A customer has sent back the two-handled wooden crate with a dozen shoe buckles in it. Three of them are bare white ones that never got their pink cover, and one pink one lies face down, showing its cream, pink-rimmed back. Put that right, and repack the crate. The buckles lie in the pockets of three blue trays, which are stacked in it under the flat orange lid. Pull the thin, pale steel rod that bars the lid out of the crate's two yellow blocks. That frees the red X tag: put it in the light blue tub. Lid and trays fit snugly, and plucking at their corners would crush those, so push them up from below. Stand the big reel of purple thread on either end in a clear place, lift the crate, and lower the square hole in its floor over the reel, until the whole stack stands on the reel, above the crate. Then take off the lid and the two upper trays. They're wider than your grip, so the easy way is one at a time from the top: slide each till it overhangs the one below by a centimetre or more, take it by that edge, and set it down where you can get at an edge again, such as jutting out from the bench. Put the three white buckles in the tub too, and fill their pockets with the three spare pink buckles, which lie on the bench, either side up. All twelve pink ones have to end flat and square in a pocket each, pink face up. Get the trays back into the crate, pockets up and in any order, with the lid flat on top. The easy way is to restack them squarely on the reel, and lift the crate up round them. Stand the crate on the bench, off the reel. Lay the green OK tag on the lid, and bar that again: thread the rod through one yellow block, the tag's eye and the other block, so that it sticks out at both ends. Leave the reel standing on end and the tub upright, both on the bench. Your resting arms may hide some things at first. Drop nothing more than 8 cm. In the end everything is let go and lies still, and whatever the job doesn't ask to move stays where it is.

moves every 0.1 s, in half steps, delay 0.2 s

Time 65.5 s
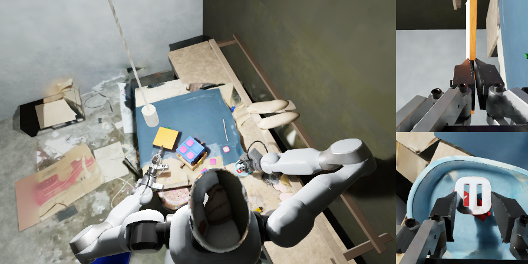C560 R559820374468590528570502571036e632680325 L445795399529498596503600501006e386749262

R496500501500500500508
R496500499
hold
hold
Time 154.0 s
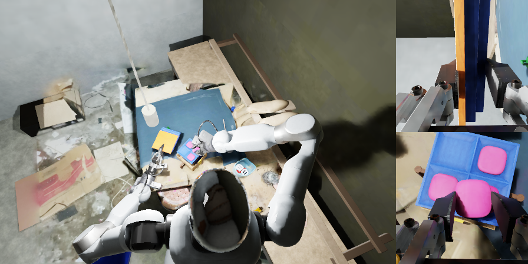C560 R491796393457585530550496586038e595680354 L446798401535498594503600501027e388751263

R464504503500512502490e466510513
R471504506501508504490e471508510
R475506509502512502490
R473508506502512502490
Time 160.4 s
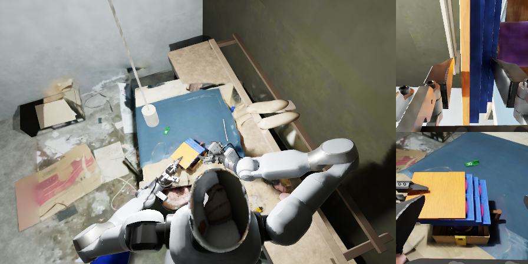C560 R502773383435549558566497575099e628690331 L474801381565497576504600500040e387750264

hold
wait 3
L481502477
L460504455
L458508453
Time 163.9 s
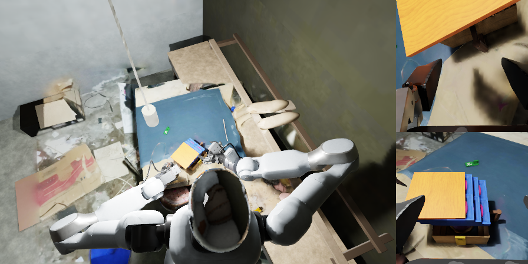C560 R502773383435549558566497575099e628690331 L465807369526577558554538425064e374725276

L464502511456470503500e508368651
L460500514454468503500e518374637
L461496518456468503500e525384615
L468494523459472500500e529400592
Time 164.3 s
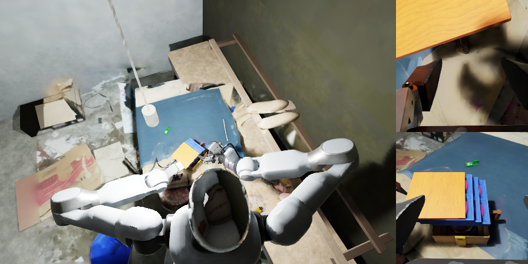C560 R502773383435549558566497575099e628690331 L467809367523588541563518425064e375711298

L481492528469478498500
L492500520471480496500
L493500516484488499500
L489498516
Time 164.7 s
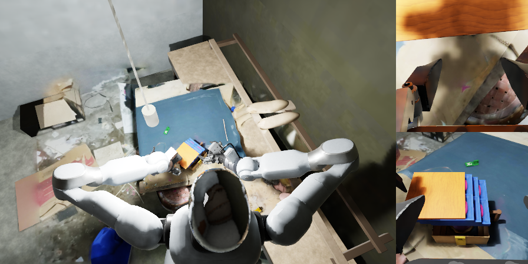C560 R502773383435549558566497575099e628690331 L464809368521596518576496435064e379697313

L495500503
hold
hold
hold
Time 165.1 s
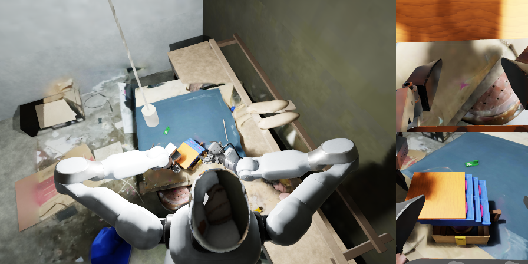C560 R502773383435549558566497575099e628690331 L463809370519597517577496436064e381694317

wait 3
L511500514
L524502526
L525500534
L521498533e531466543
L519498531e535456542
L515496534
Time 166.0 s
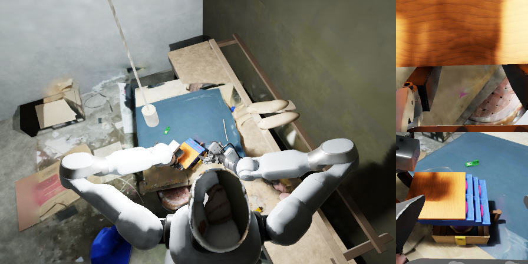C560 R502773383435549558566497575099e628690331 L468809374520597517577495436064e385693323

L516498529
L520498531e533472534
L522496530e540462537
L514496530
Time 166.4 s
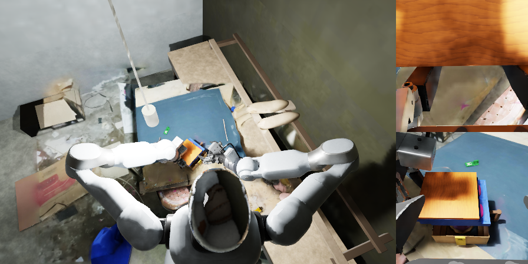C560 R502773383435549558566497575099e628690331 L472809379519597516577495436064e391687330

L509498523
L504500511e517480513
L503500505e514480507
L496498499
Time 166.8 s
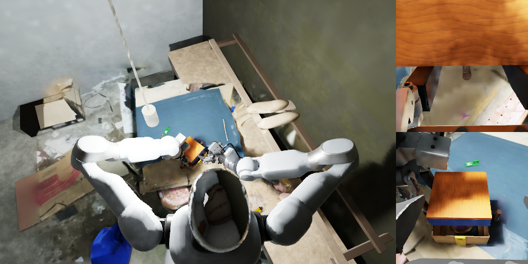C560 R502773383435549558566497575099e628690331 L474808383519597517577496436064e396683334

L493498493
L490498490e508466498
L489498488e515458501
L490496490
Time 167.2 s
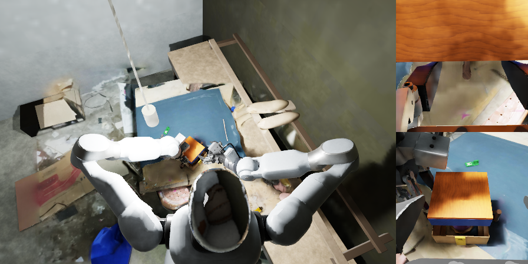C560 R502773383435549558566497575099e628690331 L473808382519597517577496437064e398679334

L494498489
L498498492e506482501
Le509482502
hold
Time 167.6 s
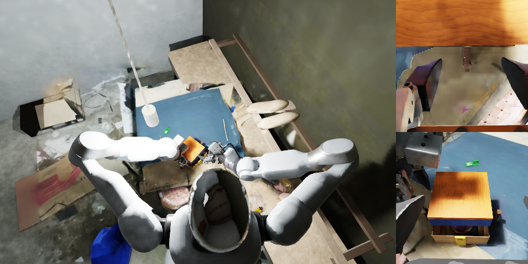C560 R502773383435549558566497575099e628690331 L471808380519597517577496436064e399675334

hold
hold
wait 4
R504502528494490493460 L497500496511496492469
R508502558491480486460 L494500493522490485469
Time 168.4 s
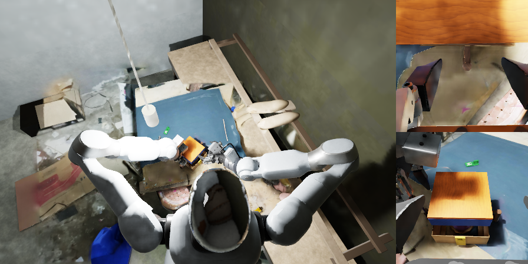C560 R502773383435549558566497575099e628689331 L471807380519597517577496436064e398675333

R515492573498486488460 L492504481518490488478
R515494573495486487460 L497504476516492489494
R512502567491480484468 L495500485522490485500
R512492571495486487480 L493504483516490489500
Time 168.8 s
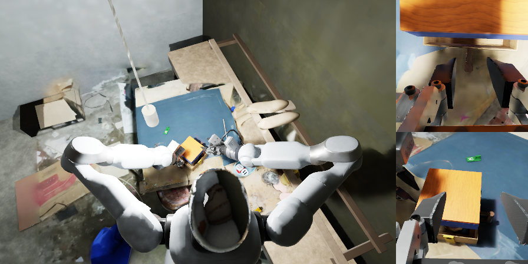C560 R503774393433561543553498585040e626683333 L470806380527589536581499442034e391679327

R514504571495486487493 L496504480516490489500
R512518567493482485500 L496500489522488485500
R514516569495486487500 L492506479516490489500
R512538551498492490500 L494510481514492489500
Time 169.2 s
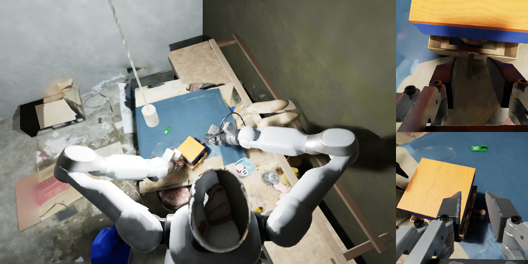C560 R504775403434568532543498590027e621679337 L469806378531581549585499448034e386684322

R509562533498494492500 L496512489518490488500
R508576519494494493500e477542527 L489520484518488488500
R506578511e484548520 L491530484518490488500e489558486
R502576508 L489540486518490488500e494566493
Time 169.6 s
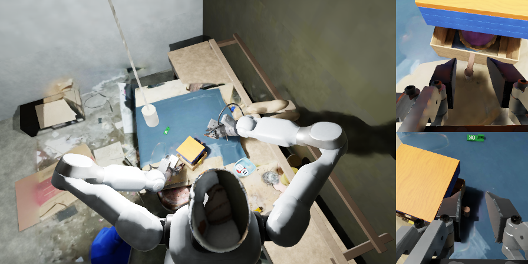C560 R506786411437573527537498593027e614682343 L468808376535570563589498454034e382693318

R498576498 L485544489518488488500
R502580498 L486550491518488488500
R504580497 L490560490518490488500
R504576497 L488560492516490491500
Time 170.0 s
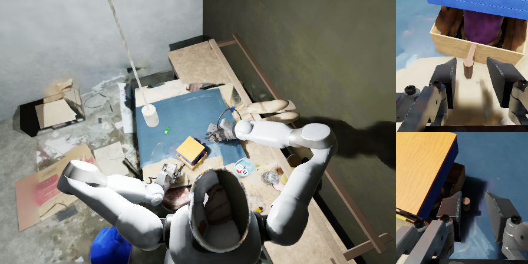C560 R506800412436572527537498593027e611690347 L467816373536557574591495460034e382706317

R502550500 L487542497511492494500e496568470
R502540500 L492518502e483538457
R500538500e494530501 L491504504
R500540498e494532501 L497498505
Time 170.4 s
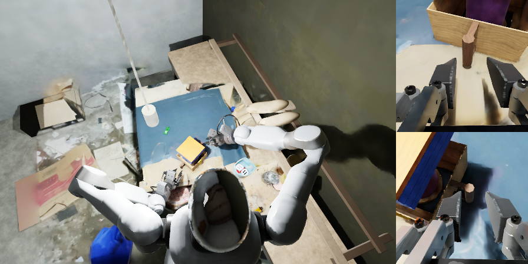C560 R506810412437573527537498593027e608697348 L466823372535551579593493463034e384716316

R498532498
R496522501 Le489510474
R498520498 Le486512470
R498518498
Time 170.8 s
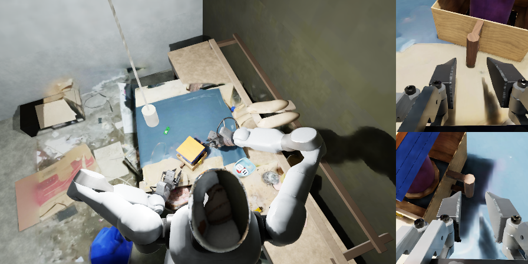C560 R507816412437573527537498593027e607700349 L466822372535550579593494463034e382718313

R498518498
R498518498
R500518498 Le493506483
R500512498 Le493506483
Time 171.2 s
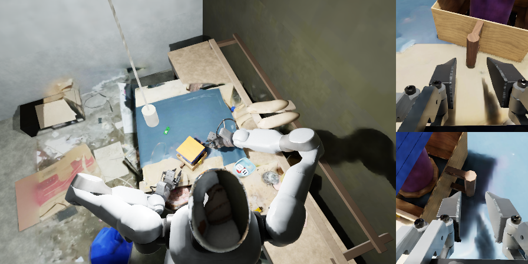C560 R506818412437573527537498593027e606702349 L466822373535550579593494463034e381719310

R500508498
R500504498
R500504498
R499504496
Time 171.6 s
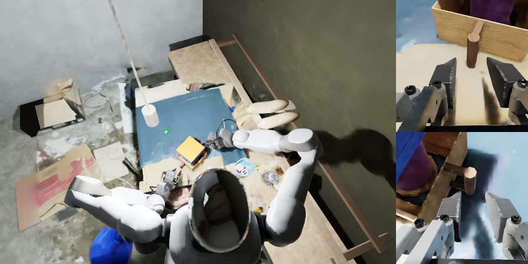C560 R506819412437573527537498593027e605704350 L465822373535550579593494463034e381721310

R499504496
R499504496
R500504498
R500504498
R500504498
R498502498
R497502496
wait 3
R483520506502498500500 L512514518500498502500
R466536511502494500500 L521526534502496502500
R464540511 L522526540
R473534518 L511524536e513528503
R486518513 L504514522e503518493
R495504505 L499506506
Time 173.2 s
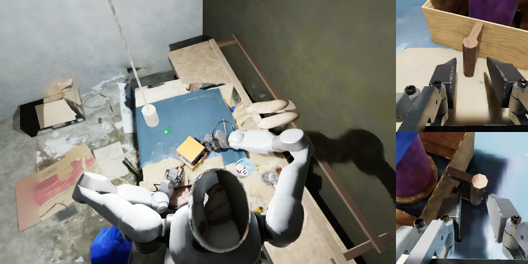C560 R500827414437573525534497594027e599708352 L469827380533550580593495465034e384725313

R501498504500502502474 L498502500498498500466
R501498504500500502474 L500500500498498498466
R501498504500500500484 L502498500500500498477
R501498504500500500488 L502498502500500500487
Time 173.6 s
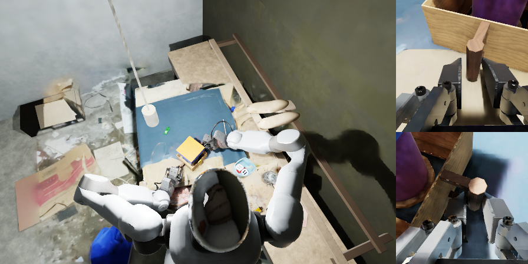C560 R499827414436573526534497594014e598709352 L469828380532550580594495465014e385726313

R501498504500502500488 L502498502500500500487
R500498502500502500488 L502498502500500500487
R500482502500498500490 L504482497500498500490
R498466500 L505464495500496500490
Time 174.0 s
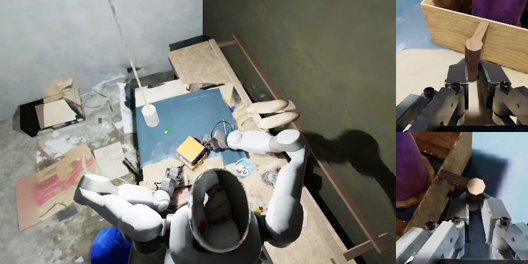C560 R499828414436573526535497594014e598709352 L469828380533550580594495465014e384726312

R498452502 L505452495
R498448502500498500490 L502448498e478478474
R496452503 L502454500e480482471
R498460502 L502460500
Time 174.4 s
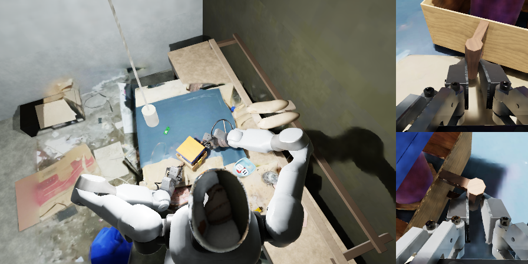C560 R499821413436573524533498594014e600705352 L469821379531551580594495467014e382723311

R500468500e517490493 L504468497
R498470502e515492493 L502470500
R499470504 L502472502
R499470504 L502472502
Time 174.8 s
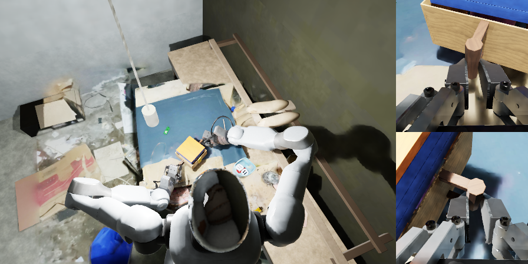C560 R499815413436573524532498595014e602701351 L469815379531551580594495467014e379720307

R499470504 L502470502
R498470502 L502470500
R500470502 L502470500
R500468502 L502470502
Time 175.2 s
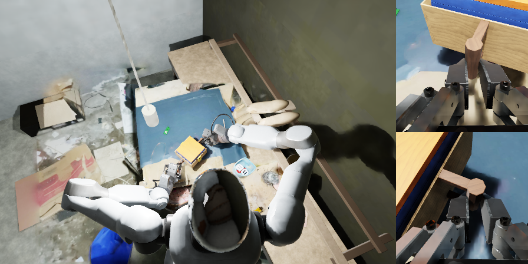C560 R498810413436573524532498595014e604699351 L469810379531551580594495467014e378717305

R498460502 L502462502
R498452502 L500454500
R499446506500502502490 L501448506
R504444511500504500490 L504446511500502498490
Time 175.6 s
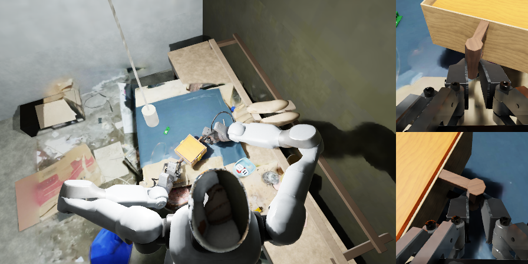C560 R498802413436573524533498594014e606695350 L468802378531551580594495467014e375713301

R519462531500512500490 L510464541500510498490e490484480
R530478547500518500490e518504490 L513482567502518498490e497492495
R529490543500516500490e514512491 L510494561502516498490
R527490543500516502490 L508496562502514498490
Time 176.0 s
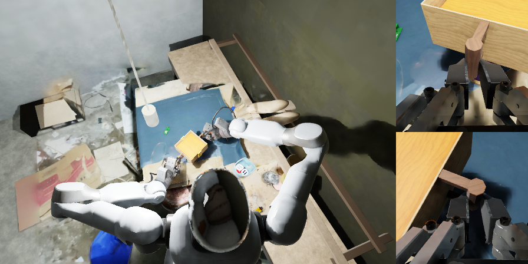C560 R503798417439574528539498592014e608692348 L470797385537551577591493460014e374710299

R532492547500520500490 L514496571500518498490
R527492543502518502490 L511496565502516500490
R525490544502516502490 L509494565502514500490
R531494545500518500490 L514498569500518498490
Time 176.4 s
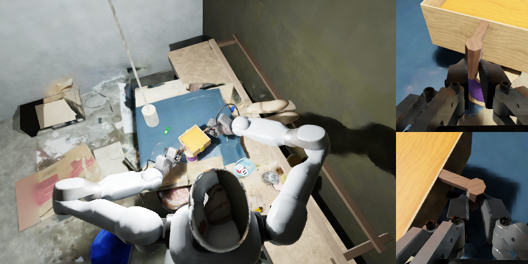C560 R509798426444574536551498586014e610694347 L473798398548551571585492449014e376709304

R527490543500518500490 L512494567502516500490
R525488544500518500490 L510494569502514500490e516512529
R530492545500518500490 L514498571500516498490e519516535
R527492542502516500490 L512496567502514498490
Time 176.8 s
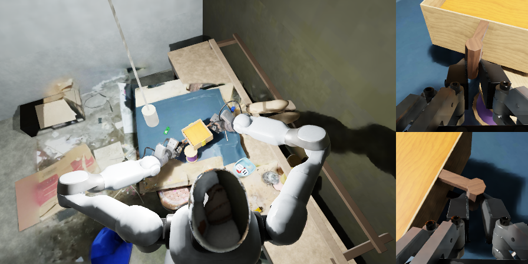C560 R516797433449575542561498579014e610695347 L476798410557551565578491438014e379710310

R524500540502516500490 L509506565502514500490
R525510542500518500490 L512514571502516500490
R522510538500516502490 L509514564500514500490
R514528530500512502490 L504532550502508500490
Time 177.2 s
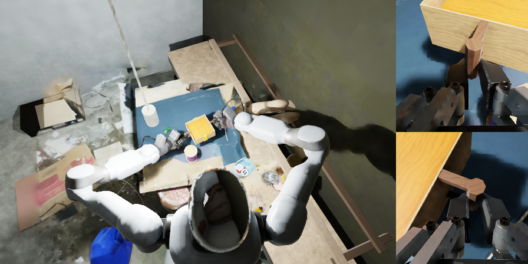C560 R521799440455576547569497572014e609697348 L479800420564551558571490430014e383713317

R509548525500508500490 L504552540502506498490e533542530
R505542515500506500490 L501546524e524536520
R502544508 L499548515
R497546507 L500548510
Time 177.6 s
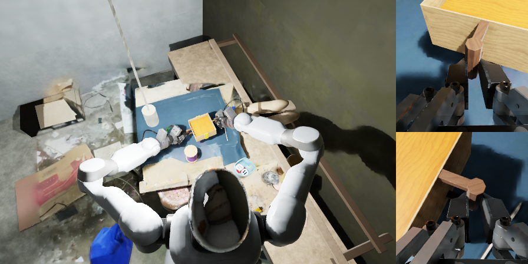C560 R524807444458576549574497568014e607702349 L481808427568550554567489426014e389718324

R498548502 L498552502
R498540500 L498542502
R499530504 L499532504
R498526502 L499530504
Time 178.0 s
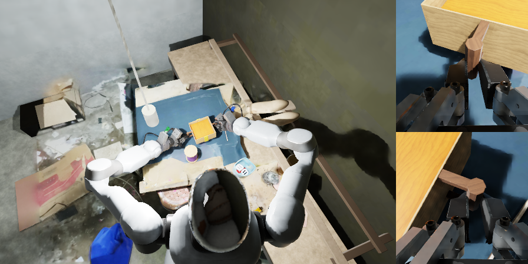C560 R524816444458576550574497567014e604707350 L481817428568550554567490426014e393723326

R496522503 L498524502
R496516503 L499518504e507520496
R496512503e497518496 L499514504e505518497
R498510502e499516496 L501514504
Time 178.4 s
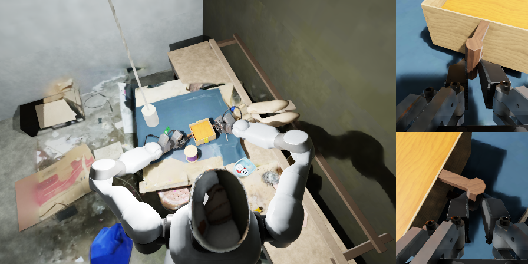C560 R524821444458576550574497567014e602710350 L481822428567550554567490426014e395726327

R498510502 L500514502
R498510502 L501512504
R497506505 L499508504
R497500505 L499502504
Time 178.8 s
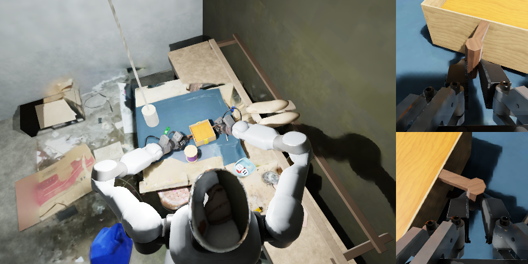C560 R524825444458576550574497567014e601713350 L481825428567550554567490426014e396729326

R497496505 L499498504
R497494505 L499496504
R499494504 L501496504
R498494502 L501498504
R498494502
R498494502
R498496502
R498496502
R498496502
R498496502
R498496502
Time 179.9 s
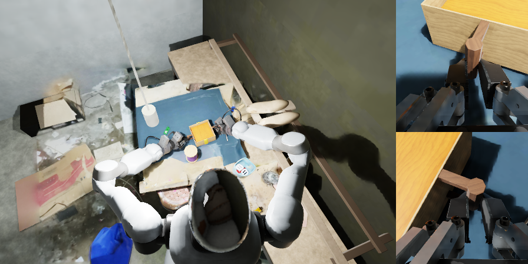C560 R524825445458576550574497567014e601713350 L481825428567549555567490426014e397730327

R498496500
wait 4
R498504500 L500504498
R498508500 L500508498
R498508500500500500514 L500508498500502500517
R500506498500500500511 L500508498498502500517
R500504498500500500508 L499504496498502500514
R504508497 L505504493498502500505
R504508497 L505502493
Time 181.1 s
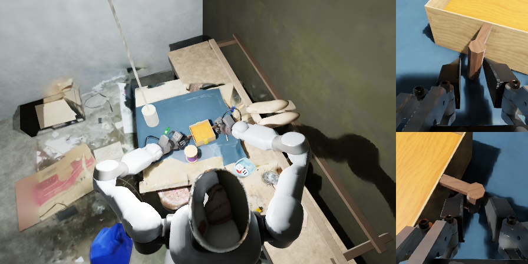C560 R523824445457575550574497567023e601713350 L480826429567550555567490427029e397730327

R505508497 L503504493
R505508497 L503504493
R505508497 L503504493
R505508497 L505504493
R505508497 L505504493
R504508497 L503504495
R517482484 L483486479
R533454473 L464468462
R547454470502510502507 L442468467497496505540
R549472470505520503507 L439478480491494508540
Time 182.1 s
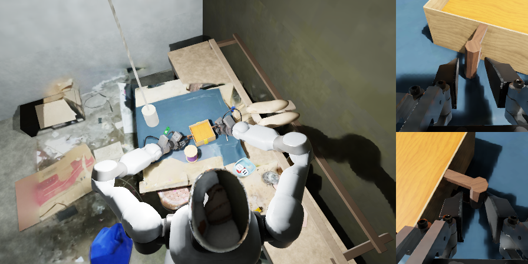C560 R527821442457575550574498567023e605712348 L476823426567550555567490427029e394727325

R526494468501514504506 L467486486493498506530
R515504464503518505500 L468488513488492511511
R517510464507530507500 L461494528479484517500
R520520447506536507500 L452482546477482519500e503480514
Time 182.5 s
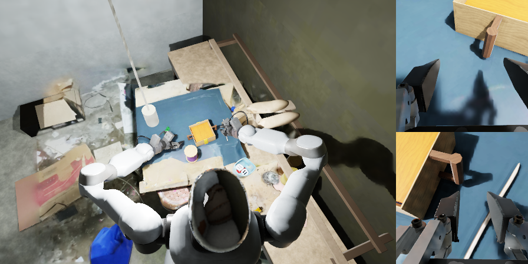C560 R535816439463572559583497556030e614710342 L466821425561558554572489431069e388721321

R515522444506536509500 L454482546477482519500e510486518
R516516448508534509500e516546470 L455482548479480518500
R520520447506534509500e511548471 L451482549480480520500
R517518454506532509500 L454484546479482518500
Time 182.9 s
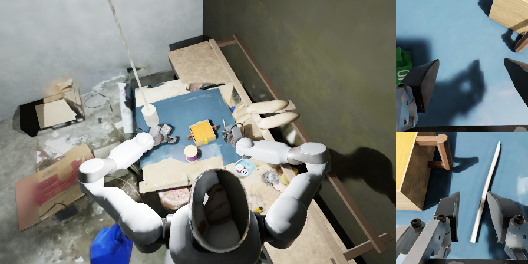C560 R540820430477567571595498532030e618716337 L455819434544575550582490444069e390717325

R512514461506528507500 L461486540483486516500
R510512467503522505500 L464490534486488513500
R500508480500512502500 L477494519493492507500
R498504492 L482496514495494505500
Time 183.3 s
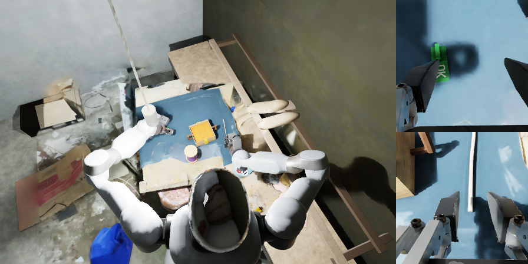C560 R544822422490562577599502511030e619723334 L447817441529585544589493454069e395714332

L484498511493494506500e519474525
L485496515493494506500e524466530
L482496514495496507500
L482500510493496507500
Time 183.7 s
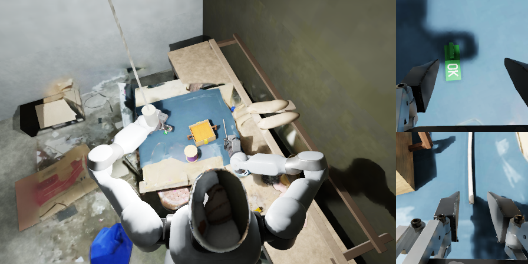C560 R544823422491563578600502510030e618724334 L445815444525588542591494459069e398711336

L485500507493496506500
L488496511495496505500
L487498509495496505500e523472522
L495502503e518472517
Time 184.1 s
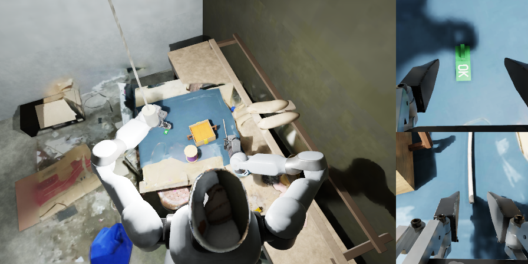C560 R544823421491563577600502510030e618724334 L442815446520590538593496462069e402707340

L495500503
L496502499
L499502496
L501504496
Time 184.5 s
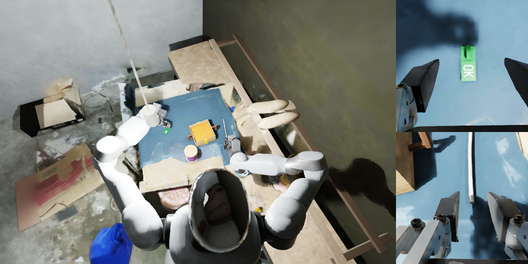C560 R544823421491563577600502510030e618724334 L441815447518591538593497463069e404705342

L502504498
L502502498
L502502498
L501504496
L501504496
L501504496
L502502498
L502502498
R498514511500498500490 L503528504500500498460
R496528519500498500490 L506554509500500498460
R502532518500500500492 L504570509498500498460
R504530511 L498568513498500500479
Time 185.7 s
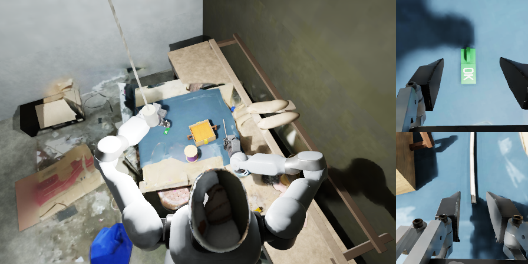C560 R543825423490563577599502511023e617725334 L442819448519590538593496463041e407708343

R503522505 L493556516500500500491
R500516502 L494550511
R500508502 L493532506e527510513
R502504500 L495518503e518498511
